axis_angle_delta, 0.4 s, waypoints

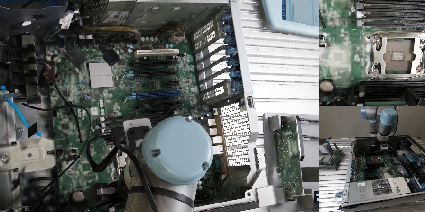R 277 -1 30, -21 -6 -98, 9 -100 5, 86. Camera 320 195 745, 15 -34 -93, -6 -94 34

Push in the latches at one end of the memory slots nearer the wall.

position: -0.7 -0.8 -0.1; rotation: -0.09 1.00 0.01 3.1; gripper: 8.7
